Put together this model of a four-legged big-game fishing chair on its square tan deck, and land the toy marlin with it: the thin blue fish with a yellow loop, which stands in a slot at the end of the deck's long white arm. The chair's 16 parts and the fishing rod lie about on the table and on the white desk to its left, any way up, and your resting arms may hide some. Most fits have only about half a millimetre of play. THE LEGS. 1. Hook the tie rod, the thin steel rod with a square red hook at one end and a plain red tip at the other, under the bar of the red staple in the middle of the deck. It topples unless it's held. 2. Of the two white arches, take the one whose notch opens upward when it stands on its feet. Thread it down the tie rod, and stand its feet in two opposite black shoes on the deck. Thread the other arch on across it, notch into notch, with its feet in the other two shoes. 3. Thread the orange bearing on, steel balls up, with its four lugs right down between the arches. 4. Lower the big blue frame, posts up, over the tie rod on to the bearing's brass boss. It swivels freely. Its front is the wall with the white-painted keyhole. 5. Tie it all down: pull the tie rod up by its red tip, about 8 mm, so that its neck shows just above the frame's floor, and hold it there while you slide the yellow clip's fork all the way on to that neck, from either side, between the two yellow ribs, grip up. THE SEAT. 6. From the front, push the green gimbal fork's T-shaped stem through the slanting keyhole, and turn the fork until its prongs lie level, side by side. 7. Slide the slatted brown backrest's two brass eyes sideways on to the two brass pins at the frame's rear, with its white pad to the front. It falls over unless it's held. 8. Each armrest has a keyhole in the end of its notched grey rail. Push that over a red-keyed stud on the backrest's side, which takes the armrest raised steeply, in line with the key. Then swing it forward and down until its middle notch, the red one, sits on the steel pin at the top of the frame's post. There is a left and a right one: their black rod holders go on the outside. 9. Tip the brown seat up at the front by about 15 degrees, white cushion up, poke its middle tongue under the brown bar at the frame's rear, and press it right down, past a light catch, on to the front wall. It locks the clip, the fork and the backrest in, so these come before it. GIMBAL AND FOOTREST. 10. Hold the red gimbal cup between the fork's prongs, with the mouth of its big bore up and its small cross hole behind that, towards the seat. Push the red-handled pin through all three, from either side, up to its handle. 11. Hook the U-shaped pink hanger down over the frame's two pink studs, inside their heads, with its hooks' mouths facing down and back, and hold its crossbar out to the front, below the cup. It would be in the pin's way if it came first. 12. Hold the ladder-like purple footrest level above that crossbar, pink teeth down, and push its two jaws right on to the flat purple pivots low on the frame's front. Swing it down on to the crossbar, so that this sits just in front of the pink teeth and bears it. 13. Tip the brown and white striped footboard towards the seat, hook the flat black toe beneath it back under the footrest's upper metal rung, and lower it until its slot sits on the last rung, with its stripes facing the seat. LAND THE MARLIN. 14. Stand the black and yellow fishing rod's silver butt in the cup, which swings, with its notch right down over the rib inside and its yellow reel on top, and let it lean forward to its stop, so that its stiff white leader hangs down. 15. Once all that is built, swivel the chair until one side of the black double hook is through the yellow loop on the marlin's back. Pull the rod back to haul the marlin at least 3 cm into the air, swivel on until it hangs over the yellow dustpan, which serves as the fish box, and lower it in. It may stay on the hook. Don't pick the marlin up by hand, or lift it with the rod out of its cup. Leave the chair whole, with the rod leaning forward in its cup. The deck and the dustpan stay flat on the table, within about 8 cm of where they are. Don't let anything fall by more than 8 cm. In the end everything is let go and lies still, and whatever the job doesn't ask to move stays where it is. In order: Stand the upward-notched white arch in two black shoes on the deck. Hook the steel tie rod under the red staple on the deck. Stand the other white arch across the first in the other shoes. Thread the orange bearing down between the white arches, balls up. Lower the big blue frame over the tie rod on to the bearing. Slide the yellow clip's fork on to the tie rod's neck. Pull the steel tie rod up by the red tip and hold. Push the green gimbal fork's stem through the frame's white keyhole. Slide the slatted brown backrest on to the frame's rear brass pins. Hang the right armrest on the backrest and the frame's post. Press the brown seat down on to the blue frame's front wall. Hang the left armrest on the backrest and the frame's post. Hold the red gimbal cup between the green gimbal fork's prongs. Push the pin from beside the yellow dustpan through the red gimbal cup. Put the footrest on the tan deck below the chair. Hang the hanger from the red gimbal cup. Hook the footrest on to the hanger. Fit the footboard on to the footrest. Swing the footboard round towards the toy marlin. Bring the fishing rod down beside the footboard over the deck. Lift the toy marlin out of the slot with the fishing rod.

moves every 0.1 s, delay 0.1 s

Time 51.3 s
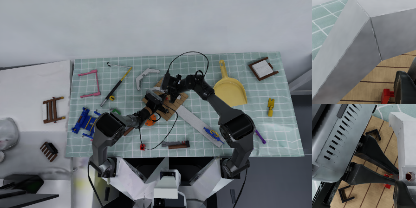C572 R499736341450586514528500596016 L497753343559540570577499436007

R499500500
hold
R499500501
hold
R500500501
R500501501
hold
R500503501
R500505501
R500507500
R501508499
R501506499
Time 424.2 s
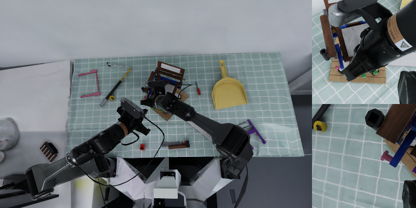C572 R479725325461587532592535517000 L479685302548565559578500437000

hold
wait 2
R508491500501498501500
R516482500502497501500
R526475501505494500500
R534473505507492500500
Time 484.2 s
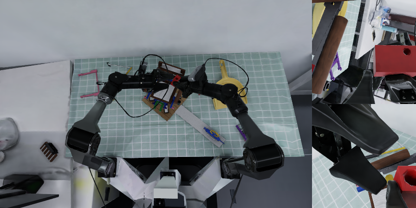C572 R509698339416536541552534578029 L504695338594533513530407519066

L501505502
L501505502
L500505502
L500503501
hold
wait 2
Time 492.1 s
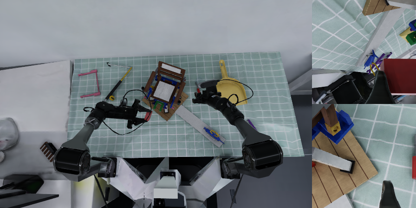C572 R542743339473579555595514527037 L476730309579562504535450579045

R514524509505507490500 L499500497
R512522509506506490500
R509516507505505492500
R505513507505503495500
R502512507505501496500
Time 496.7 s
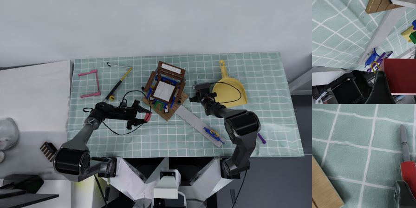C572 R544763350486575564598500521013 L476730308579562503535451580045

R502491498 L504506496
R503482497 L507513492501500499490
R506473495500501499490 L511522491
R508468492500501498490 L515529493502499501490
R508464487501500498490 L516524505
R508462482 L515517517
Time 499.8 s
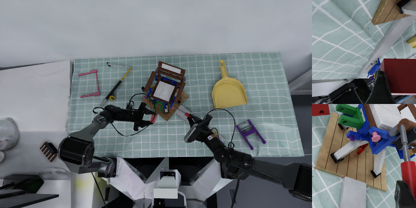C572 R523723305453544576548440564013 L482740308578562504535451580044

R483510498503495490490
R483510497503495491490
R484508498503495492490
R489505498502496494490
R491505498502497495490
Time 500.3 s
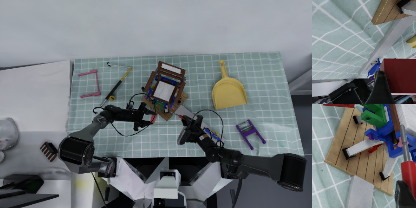C572 R518728304454548575537434565013 L482740308578562504535451580044

R491504498502497496490
R491506498501497496490
R491506498501497496490
R491505498502497496490
R491504498502497496490
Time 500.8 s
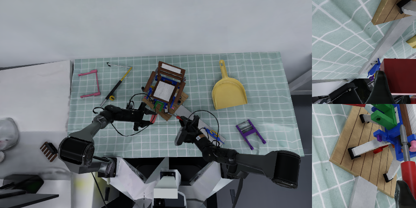C572 R515730304455551574531432566013 L482740308578562504535451580044

R494502499502498497490
R495500499
R497500499
R498500499
R498500499
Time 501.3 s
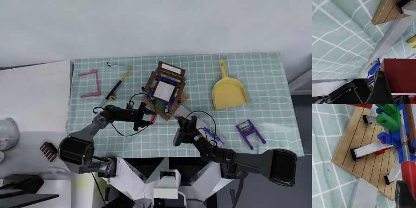C572 R514730304455551574528430566013 L482740308578562504535451580044

R498501499
hold
hold
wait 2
L501500503
L502500506499501499490
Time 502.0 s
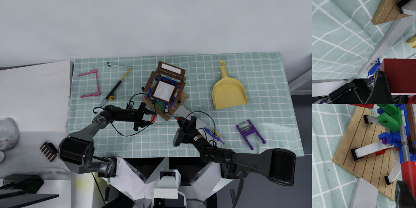C572 R514731304455551574528430565013 L482739308578562505535451580044

L502500506
L502500506498501498490
L502499505498501498490
L502499504498501498490
L501499502
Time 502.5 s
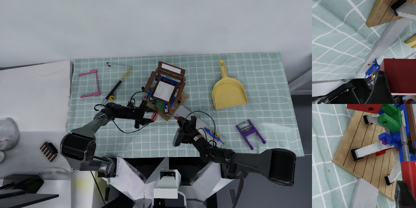C572 R513731304455551574528430565013 L483740311579561503535451580044

hold
hold
hold
hold
hold
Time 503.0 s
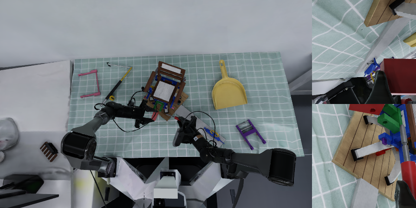C572 R513731304455551574528430565013 L484739311580560503535451580044

hold
hold
L499500500
L499500501
L500500502
L500500503
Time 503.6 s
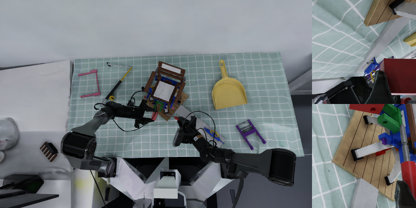C572 R513731304455551574528430565013 L483739312580560502535451580044

L500500502
hold
L500500500
L501500500
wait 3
L501500501
hold
L500500501
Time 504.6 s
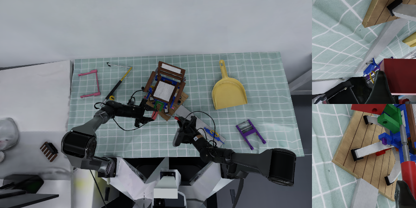C572 R513731304455551574528430565013 L484739312580560502535451580044

L499500501
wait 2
L500500501
L501500500
hold
L501500502
L501500504
L501500503
hold
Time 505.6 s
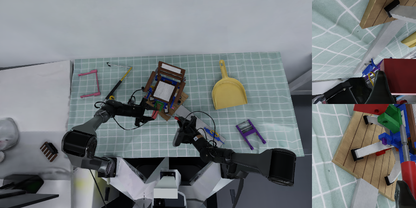C572 R513731304455551574528430565013 L484739314580560503534451580044

hold
hold
R502503502 L501500503
R504506505 L503499505
R506510507500500501490 L503499507
R508515508 L504499507
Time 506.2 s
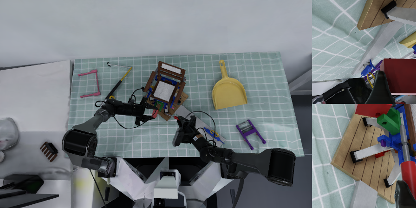C572 R513731305454549574528429565013 L484739315580560503534451580044

R506520507497500500490 L504500507
R503521507497499500490 L504500507
R502518506497499500490 L503500505
R500514505 L502500503
R498509505 L502499501
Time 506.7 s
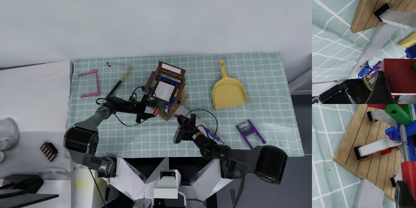C572 R513737307453551572527431567013 L485739317580560502534451580044

R497506505498501500490
R496503506
R494501507
R494502506
R496502505
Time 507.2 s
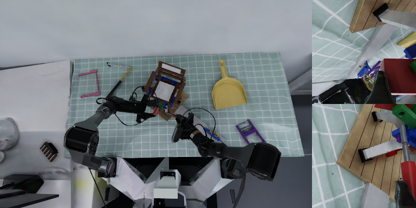C572 R511739309453552571527432568013 L485739318580560502534451580044

R499501504
R501500503
R502499503
R502499503
R502499503
R501499502
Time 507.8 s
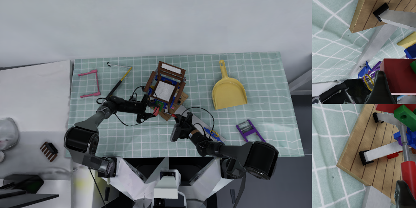C572 R510740310453552571527432568013 L486739318580560502535451580044

R501500501
hold
hold
hold
hold
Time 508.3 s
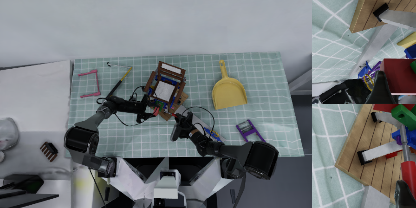C572 R510740310453552571528432568013 L486739318580561502535451580044

R498500501501500501490
R495501503502501501490
R493501504503501501490
R492500504503500502490
R493499502
R495499500
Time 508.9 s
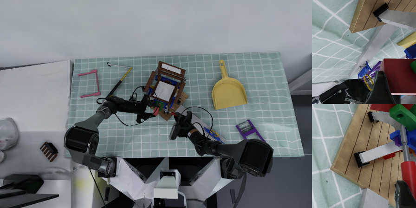C572 R509740312454550573530431566013 L486739318580561502535451580044

R496499499
R497499499
R498499499
R498499499
R498499499
R498500499
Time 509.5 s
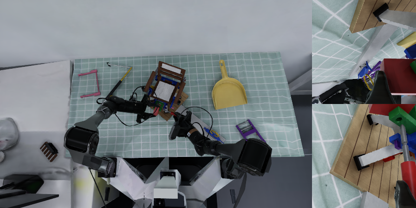C572 R509740312453549573530431566013 L486739318580561502535451580044

hold
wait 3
R499499500
R497499500500499500490
R497499500
R497500501
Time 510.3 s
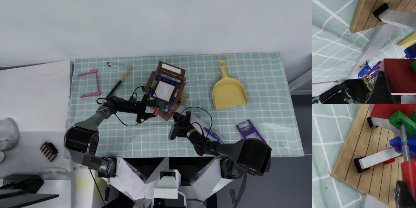C572 R508740312453549573530431565013 L486739318580561502535451580044

R498501500
R498502501
R498502500
R498502500
hold
hold
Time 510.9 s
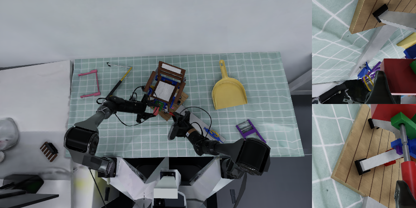C572 R507740312452549573530431566013 L485739318579561503535451580044

R499500500
hold
hold
R500500500
hold
R501501501
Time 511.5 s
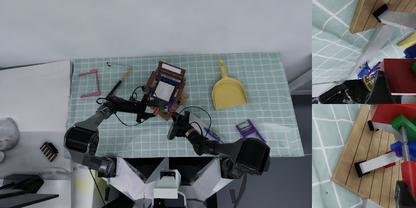C572 R506740312452549573530431566013 L485739318579561503535451580044

hold
R501501501
R500501500
R499501500
R498501501
R497500502
R498500502
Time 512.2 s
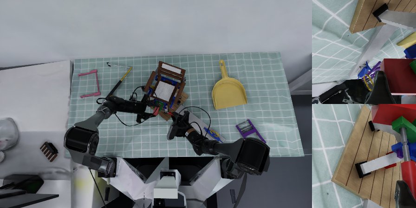C572 R506740312452549573529431566013 L486739318580561502535451580044

hold
hold
hold
R498501500500501498490 L499500500
R497500500500501497490 L499500499501501500490
R497500501
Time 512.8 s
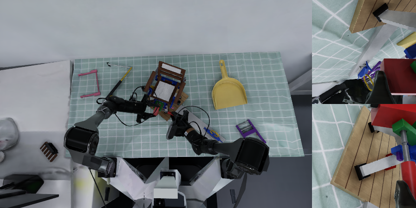C572 R505740313453549573529430566013 L486739318580561502535451580044

R498500501500499500490 L499499500
R498501501
R496501501501500502490 L499500500
R496501500501501502490
R496500500501502501490 L499501500
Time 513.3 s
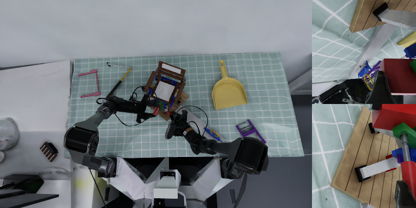C572 R504740313453549573529430566013 L485739318580560502535451580044

R496499501500502500490
R497499501499501499490
R497499502
R497500502500498499490 L500500500
R496500502
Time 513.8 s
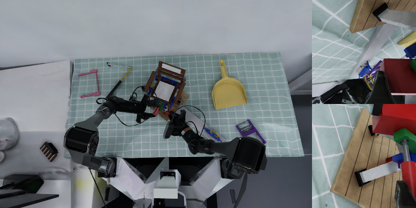C572 R502740313454550574529430565013 L485739317580560502535451579044

R495500502500499501490
R496501501
R497500501
hold
hold
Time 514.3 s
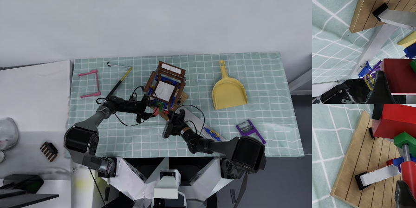C572 R501740314454550573529431566013 L485739318580560502535451579044

hold
R497500501502499499490
R495500502503499498490
R494500503503499498490
R493500504502498499490
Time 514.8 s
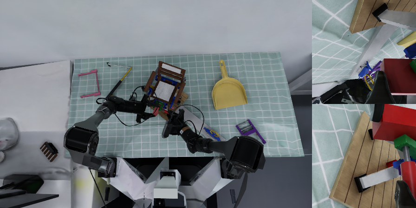C572 R500740315453549574529430565013 L485739318580560502535451579044

R495500503502499500490
R495500502502500501490
R495500501 L501500500
R496500501500502501490 L501500500
R496499502500502499490
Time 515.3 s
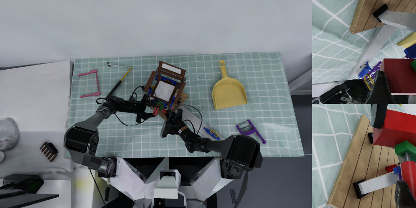C572 R499740315453548574528428564013 L485739318579561503535451580044

R495499502 L500500499
R495498503500499498490
R496499503 L501499499
R496500502500498500490
R496500501 L500500500
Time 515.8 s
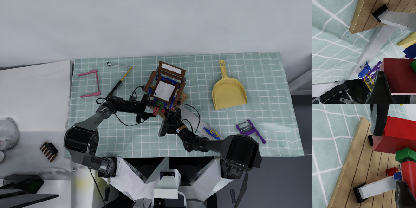C572 R497740316454549574528429564013 L485739318579561503535451580044

R497500501501499500490
R497500501
R498500501
R498499501
R498500501
R498500501
R498500500
hold
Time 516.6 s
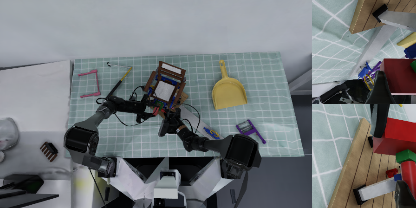C572 R497740316453548574528429564013 L485739318579561503535451580044

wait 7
R498500500
R497500501
R497499501500500500514 L500500499500500500514
R497499500500500500514 L501500499500500500510
R498500500500500500511 L501500499500500500508
L499501502
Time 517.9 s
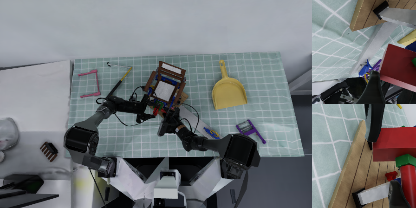C572 R495740317453548574528428564026 L486739317580560501535451580054

R502500499 L499502502
R502500499 L499502502
R506498494 L493498502
R510495490 L487493503
R514492485 L484491502
R514490484 L484490501
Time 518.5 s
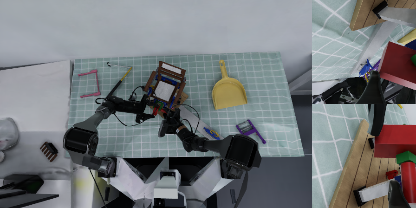C572 R497739315453548574528428564026 L484738317580560502536450579054

R513490485 L487491500
R511491487 L489493500
R508494491 L492495500
R506497495 L492494500
R504498498 L492493500
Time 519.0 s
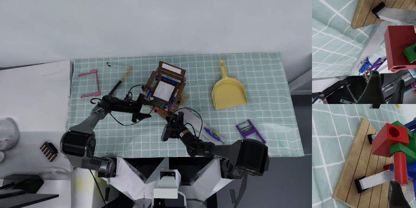C572 R500736310453548574528428564026 L480735317580560502535450579054

R503498498 L490493500
R503498498 L490493501
R503498499 L490493501
R503499499 L492494501
L494496501
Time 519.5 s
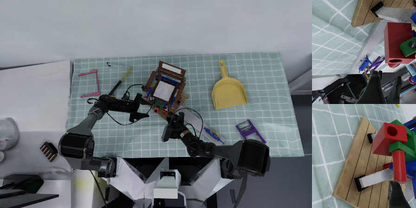C572 R500736310453548574528428564026 L478733317580560502535450579054

L496497500
L497498500
L497498501
L497499501
L498499501
hold
